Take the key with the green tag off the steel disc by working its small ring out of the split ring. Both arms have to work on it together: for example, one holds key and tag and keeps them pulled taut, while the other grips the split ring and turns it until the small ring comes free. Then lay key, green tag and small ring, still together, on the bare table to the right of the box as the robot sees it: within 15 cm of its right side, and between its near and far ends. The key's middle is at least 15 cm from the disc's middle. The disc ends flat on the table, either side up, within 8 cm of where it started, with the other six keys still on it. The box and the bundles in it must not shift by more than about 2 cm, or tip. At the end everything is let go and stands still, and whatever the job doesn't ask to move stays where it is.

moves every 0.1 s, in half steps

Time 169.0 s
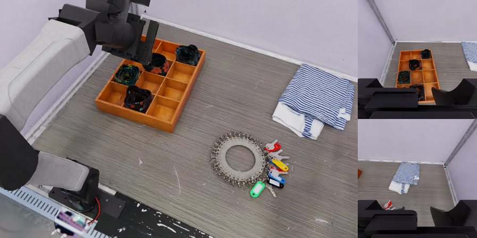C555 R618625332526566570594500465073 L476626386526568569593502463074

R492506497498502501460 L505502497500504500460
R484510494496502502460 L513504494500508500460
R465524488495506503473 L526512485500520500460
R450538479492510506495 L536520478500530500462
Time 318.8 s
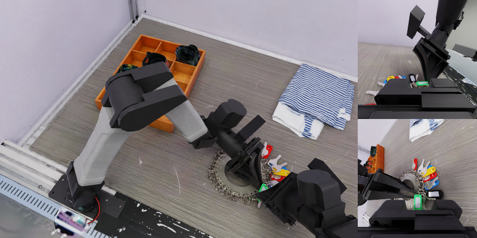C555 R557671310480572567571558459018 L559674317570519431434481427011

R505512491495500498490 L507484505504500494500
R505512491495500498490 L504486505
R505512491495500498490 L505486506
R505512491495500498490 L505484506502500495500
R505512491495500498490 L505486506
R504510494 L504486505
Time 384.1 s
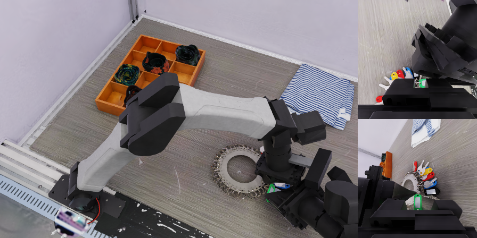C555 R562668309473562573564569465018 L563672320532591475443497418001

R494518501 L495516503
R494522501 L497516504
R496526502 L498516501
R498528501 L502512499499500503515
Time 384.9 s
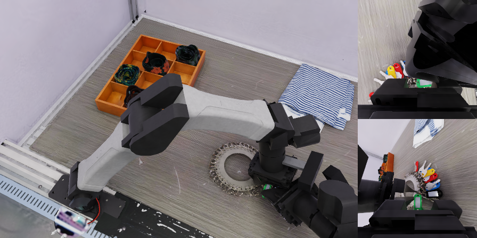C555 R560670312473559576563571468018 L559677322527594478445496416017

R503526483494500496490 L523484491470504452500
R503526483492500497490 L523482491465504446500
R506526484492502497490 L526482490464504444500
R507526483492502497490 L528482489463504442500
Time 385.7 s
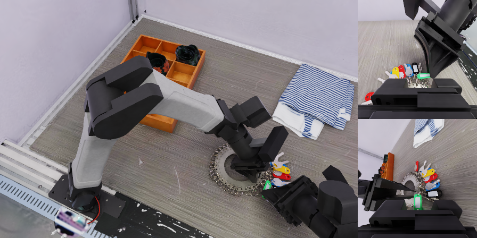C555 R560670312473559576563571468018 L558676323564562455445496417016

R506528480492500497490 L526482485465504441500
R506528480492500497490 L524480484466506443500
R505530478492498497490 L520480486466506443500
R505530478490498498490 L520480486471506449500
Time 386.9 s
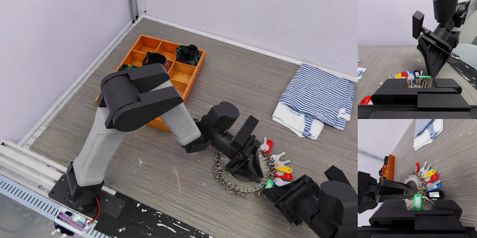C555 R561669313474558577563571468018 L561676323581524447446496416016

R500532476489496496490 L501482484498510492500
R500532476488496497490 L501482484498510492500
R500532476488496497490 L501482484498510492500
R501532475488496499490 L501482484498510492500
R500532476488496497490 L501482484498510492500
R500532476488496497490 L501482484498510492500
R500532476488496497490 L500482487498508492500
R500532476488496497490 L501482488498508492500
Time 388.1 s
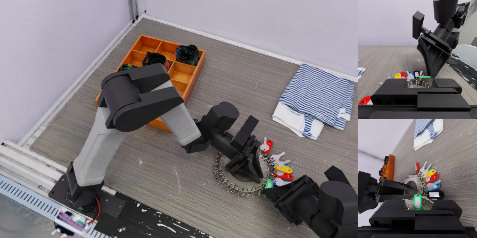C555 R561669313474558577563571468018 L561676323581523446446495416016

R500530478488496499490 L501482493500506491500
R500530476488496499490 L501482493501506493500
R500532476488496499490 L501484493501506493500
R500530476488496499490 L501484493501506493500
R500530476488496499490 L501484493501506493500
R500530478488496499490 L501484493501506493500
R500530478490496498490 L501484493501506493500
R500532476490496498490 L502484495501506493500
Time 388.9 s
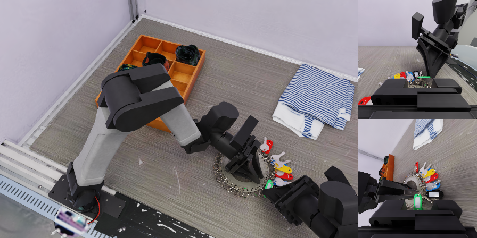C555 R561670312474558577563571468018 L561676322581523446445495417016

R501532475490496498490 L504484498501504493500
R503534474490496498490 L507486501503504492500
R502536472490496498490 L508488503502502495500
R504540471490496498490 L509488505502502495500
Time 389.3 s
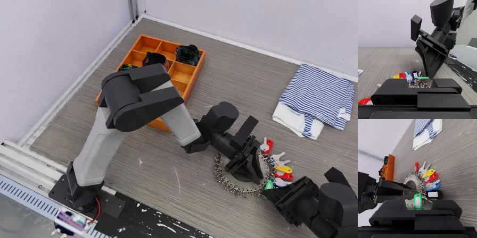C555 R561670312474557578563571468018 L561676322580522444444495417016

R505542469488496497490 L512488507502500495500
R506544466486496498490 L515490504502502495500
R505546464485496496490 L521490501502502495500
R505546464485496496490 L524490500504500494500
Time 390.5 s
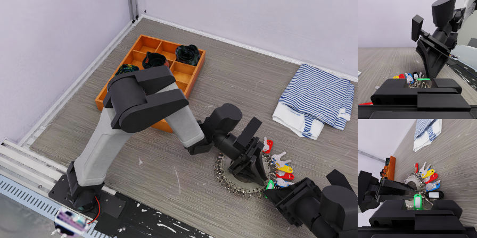C555 R562670312475555579562572470018 L563676321580521444443495418016

R501544464480494496490 L519492498
R501544464481494498490 L519492498
R501544464481494498490 L519492498
R501544464481494498490 L519492498
R499544465482494495490 L519492498
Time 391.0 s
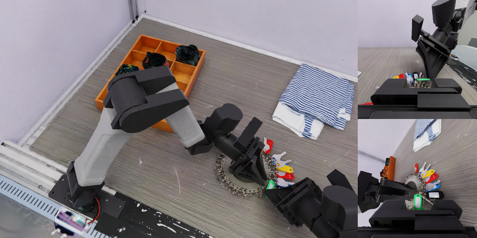C555 R562670313475555580562572469018 L564676321580521444444495418016

R498544463480494496490 L517492499
R498544463481494498490 L514494498
R495544462481492498490 L510494497
R495544462481492498490 L507494497
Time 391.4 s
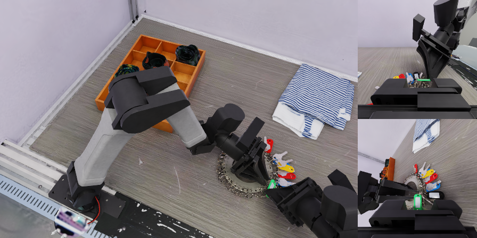C555 R563670313476555580562572469018 L565676321580521445444495417016

R493544461481492498490 L507494497
R493544461481492498490 L505494497
R494544461481492498490 L505494497
R493544461481492498490 L505494497
R493544461481492498490 L505494497
R493544461481492498490 L505494496
R493544461481492498490 L505492497
R493544461481492498490 L505494497
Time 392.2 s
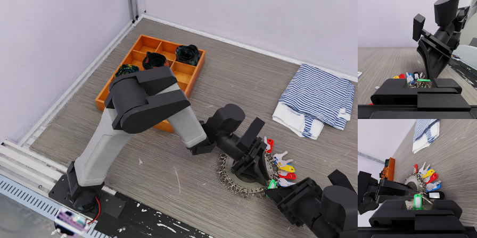C555 R563670313477555580562572469018 L565676321581522445444496417016

R494542463481492498490 L505492497
R494542463479492499490 L505492497
R496540464480492501490 L505492497
R497538466482492500490 L505492497
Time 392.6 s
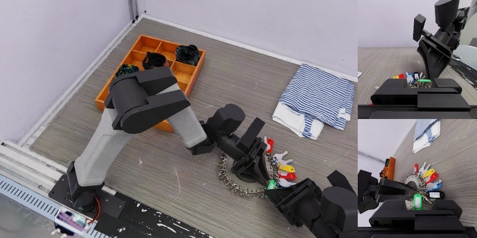C555 R563671313476555580563572469018 L565676321581522445444496417016

R495536467482494500490 L505492497
R495536467482494500490 L504494498
R500528476484496499490 L502494499
R500528476484496499490 L500496500
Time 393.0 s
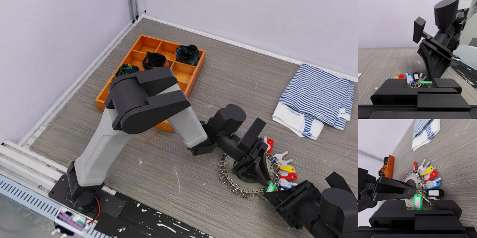C555 R563672311475556579563571469018 L565676321580522445444496417016

R500528476484496499490 L500496500
R500524476487496500490 L499494503
R502522477487496500490 L497492504
R506520475487496500490 L494488505
R509520472484496499490 L491486509
R510518471484496499490 L489484510
R514518473486498498490 L489482510
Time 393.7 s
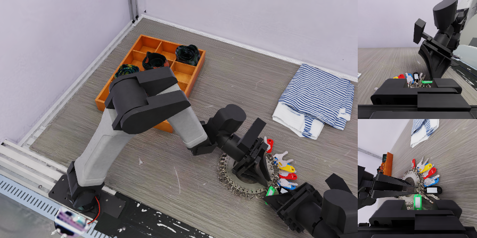C555 R563673309473559576563570468018 L565676321580521445444496417016

R518512482490500498490 L489482510
R520504491 L491482509
R519502493 L495484507
R515496499 L500484504
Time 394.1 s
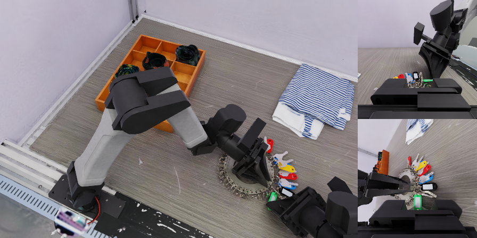C555 R564675306472562573563569466018 L565676321580521444444496417016

R512496503 L503484501
R511496504 L508486498
R511496504 L504488500
R512496506 L502492504
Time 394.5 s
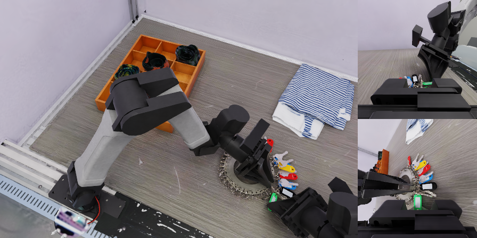C555 R565675306472562573564569466018 L567674319580520443442498418016

R510496506 L499496507
R510496506 L498498510
R510496506 L498498510
R510496506 L496498511
R510496506 L497498512
R510496506 L497498512
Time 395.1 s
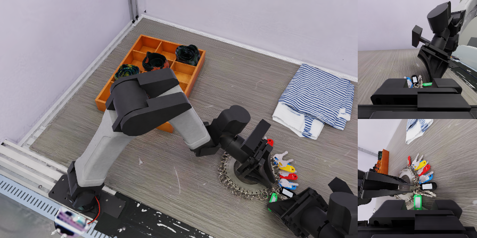C555 R565675306472562573564569466018 L568674319580520443442498418016

R510496506 L497498512
R507496505 L494500512
R505496506 L494500512
R504496505 L494500510
R504496505 L494502510
R504496505 L494500510
R504496505 L494500510
R504496505 L494500510
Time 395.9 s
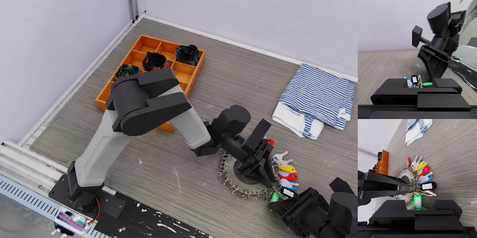C555 R565675306473562573564569466018 L568674319580520443442498418016

R503496505 L494500510
R503496505 L494500510
R502496504 L495500507
R503496505 L495500504
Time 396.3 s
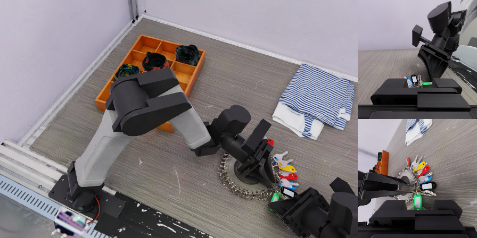C555 R566675306473562573564569465018 L568674319580521443443497418016

R502496504 L495498504
R502496504 L495498504
R502496504 L495498504
R501496506 L495498504
R500496504 L495498504
R500496504 L495498504
R500496504 L495498504
R500496504 L495498504
R500496504 L496498502
R500496504 L496498502
R500496504
R500496504
R500496504
R503496505 L497496499
R503496507 L496496497
R504494509 L496496495
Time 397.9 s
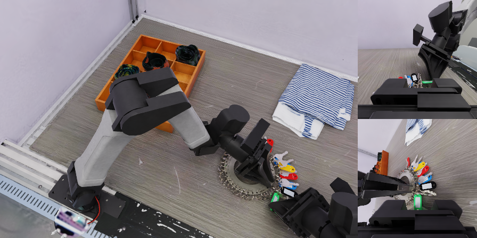C555 R566675306473562573564569465018 L567675319580521444443496418016

R508494512 L497496493
R509490514 L498496492
R506488513 L501494493
R503488510 L507492492
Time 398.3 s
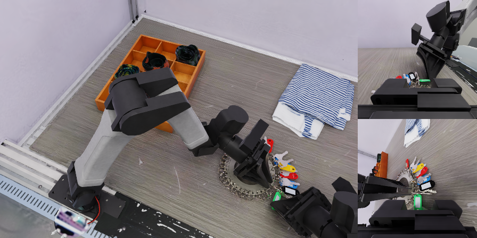C555 R567675307474562574564569465018 L566675319580522444443495418016

R500488509 L511494490
R499490507 L511494490
R499490507 L512494492
R499488507 L512494492
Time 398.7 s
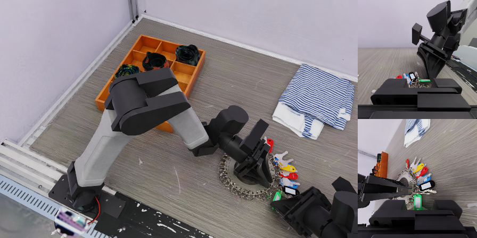C555 R567675307474562574564569465018 L566675319580522445444495417016

R499490507 L512494492502502495500
R499490507 L512494492502502495500
R501490506 L512492492502502495500
R499490507 L512494492502502495500
R499490507 L512494492502502495500
R499490507 L512494492504502494500
R499488507 L512494492504502494500
R499490507 L512494492504502494500
R499490507 L512494492504502494500
R501492506 L512492492504502494500
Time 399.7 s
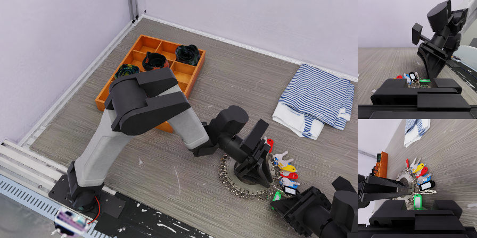C555 R567675307474563573564568465018 L567675319581522445444495417016

R501492506 L512494492502502495500
R500492504 L508496494
R500490504 L507496497
R500492504 L507498497
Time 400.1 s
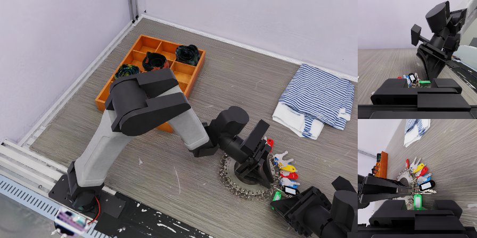C555 R567675307474563573564568465018 L567675319581521445444497417016

R500492504 L507498497
R500492504 L505498497
R500492504 L505498497
R500492504 L507498497
R500492504 L505498497
R500492504 L505498497
R500492504 L507498497
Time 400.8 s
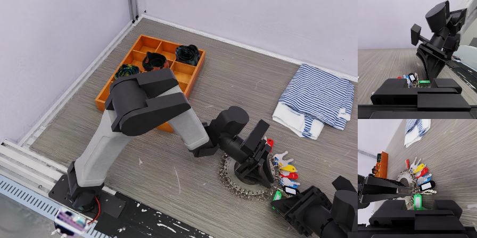C555 R567675307474562574564568465018 L567675319581521445444497417016

R497494504 L505498497
R496496502 L505498497
L505498497
L507498497
L507500497
L507500497
L509502496
L511502495
L512504497
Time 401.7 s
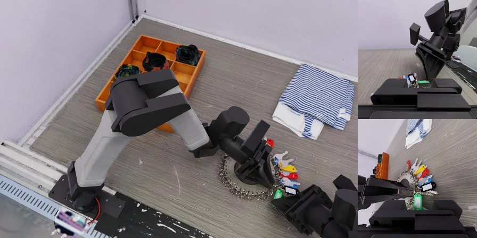C555 R568674308474562574564569465018 L567675318581521445444497417016

L512504497
L511506499
L508508498
L506508499
L506510499
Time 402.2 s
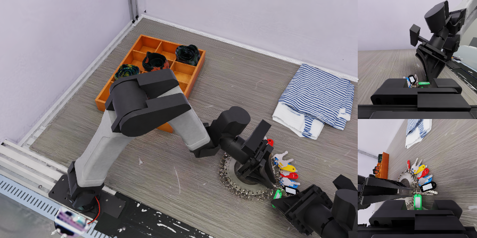C555 R567674308474562574564569465018 L568674318581521445444498417016

L506510499500500500483
L506510499500500500483
L506510499
L505512497
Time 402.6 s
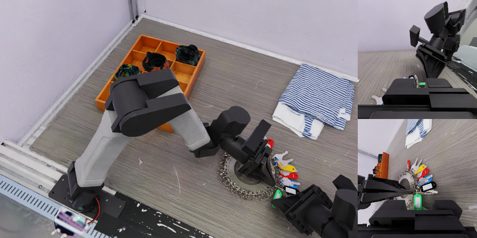C555 R567674308474562574564569465018 L568674318581520445444499417001

L505512497
L504512498
L504514498
L504512498
L504512498
L504512498
L504512498
L504514498
L502512499
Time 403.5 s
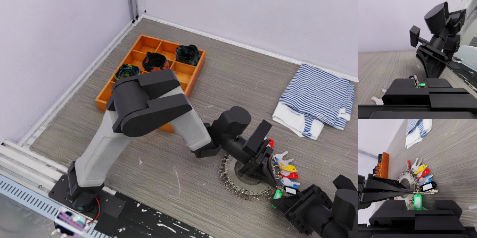C555 R567674308474562574564569465018 L569673318581519445444499417001

L499512498
L497512499
L497512499
L497512499
L497512499
L497512499
L497512499
L497512499
L497512499
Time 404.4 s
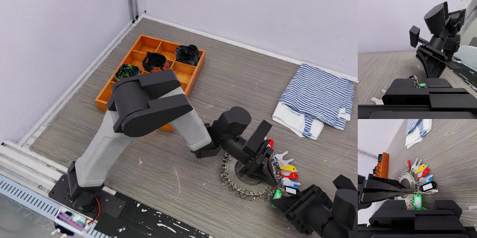C555 R567674308474562574564569465018 L569674318581519444443500418001

L496512497
L496510497
L495512498
L495510498
L495510498
L495510498
L495512498498500505499
L495512498498500505499
L495510498
L495510498
L495510498
L495510498
L495510498
L495512498498500505514
L495510498498500505506
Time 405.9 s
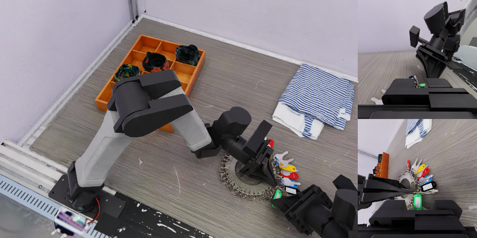C555 R567674308474562574564569465018 L569674318581519444444499417007

L495510498498500505505
L497502499499500503495
L498500501498500501505
hold
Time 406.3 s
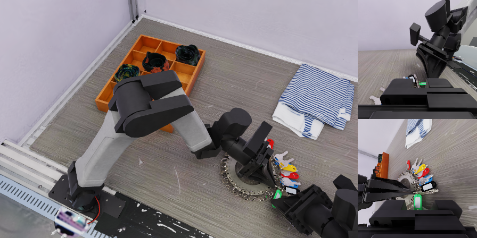C555 R567674308474562574564569465018 L569675318581520445444498417004

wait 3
L498502501
hold
L498504501
L498504501
L498504501
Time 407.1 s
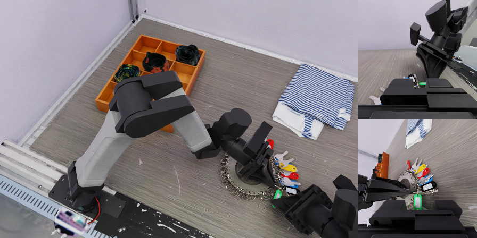C555 R567674308474562574564569465018 L569675318581520445444498417004

L498504501
L498504501
L498502501501500502495
L498502501501500502495
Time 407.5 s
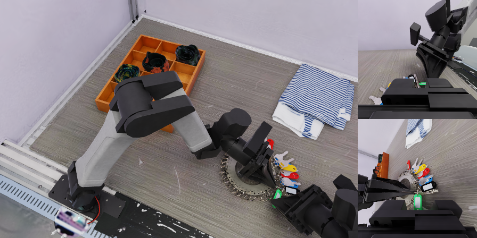C555 R567674308474562574564569465018 L569675318581520444444498417002

L498504501
L498504501
L496504502
L496504502
L498504501
L498504501
L498504501
L496504502
L496502502
L498504501
L498504501
L498504501
L498504501
L496504502
L496504502
L498504501
L498504501
L498504501
L498504501
L498504501
R502500499 L495502503
R504498498 L493500503
R506498495 L489496505503500505498
R505496493 L486492507503500507498
R507494492 L483488506505500511497
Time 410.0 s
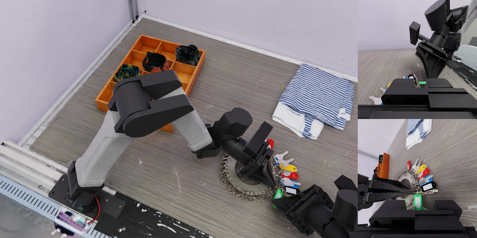C555 R568674308474561575563569466018 L569675318580522444443498418002

R509496491 L482486509505500511498
R505498493 L483486510510500515498
R505498497 L486486513514498520498
R505496502 L489486514517498523498
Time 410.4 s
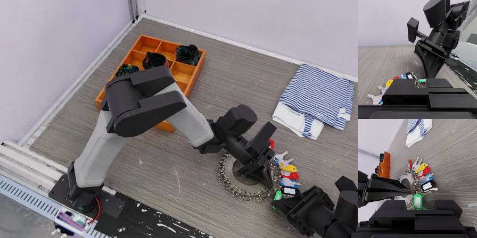C555 R567673306471561574562571466018 L567675317576530443441495419002

R506496504 L490486516520496524498
R506494508500502496490 L491486518523496525498
R507494510500504496490 L489486519525494526498
R505492511502504495490 L489486519525494526498
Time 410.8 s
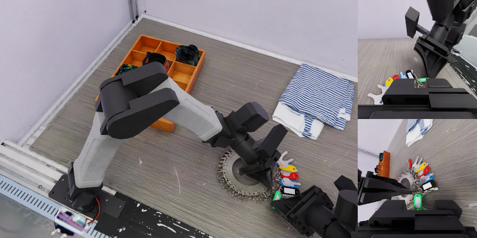C555 R567673306470562573563570466018 L566675317570544445441494420001

R504492513502504495490 L489486519525494526498
R504490513502506495490 L488486521525494526498
R505488515503506496490 L488486521526494527498
R505488515505506496490 L488486521526494521498
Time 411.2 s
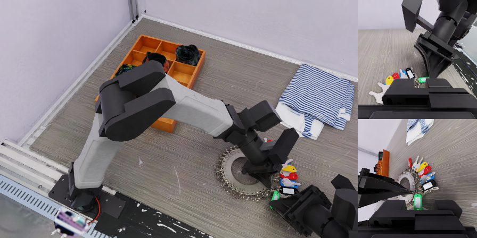C555 R566673307470562572563569466018 L566675318563559449441493419001

R508488516503506496490 L491486522523496516498
R510490515505506496490 L493488523518496509498
R512488516505506496490 L497488521513494505498
R511490515505506496490 L499490521509494500498
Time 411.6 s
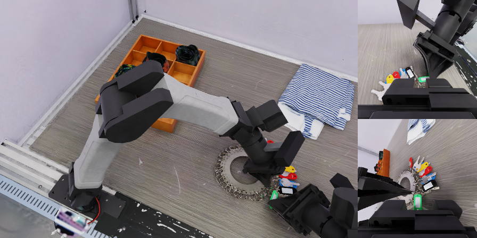C555 R565673307470562572563570466018 L565674318559565452441493419001

R513492514505506496490 L501490520508494498498
R513490514505506496490 L501490520508494498498
R513490514505506496490 L501490520508494498498
R513492514505506496490 L502490519508494498498
R513492514505506496490 L502490519508494498498
R513492514505506496490 L502490519508494498498
R513490514505506496490 L502488519507494497498
R513492514505506496490 L502488519507496497498
R513492514505506496490 L504488518507496497498
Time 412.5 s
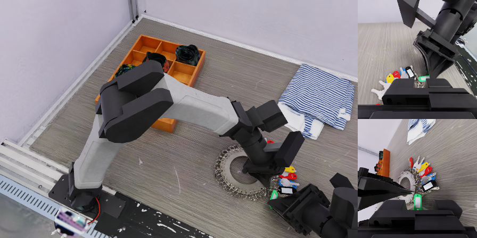C555 R565673307470562572563570466018 L564675318558566452442493419001

R512492512505506496490 L504488518507496497498
R512492512505506496490 L504488518507496497498
R512492512505506496490 L503488516507496497498
R512492512505506496490 L503488516505496497498
R512492512503506496490 L503488516505494497498
R512492512503506496490 L503486516505494497498
R512492512503506496490 L505488515505496497498
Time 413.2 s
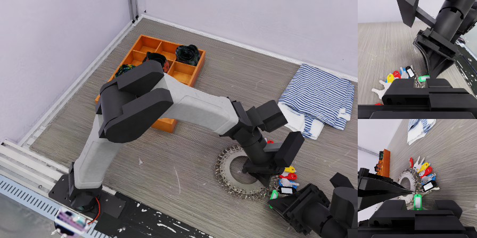C555 R565673307470562572563570467018 L564675318558566453442494419001

R512492512503506496490 L505486515505496496498
R511494510503506496490 L505488515505496496498
R511494508503506496490 L504488513505496496498
R511494508503506496490 L504488513505496496498
R511494508503506496490 L504488513505496496498
R511496508503506496490 L503488512505496496498
R511496508503506496490 L503488512505496496498
R510496506503506496490 L503488512503496496498
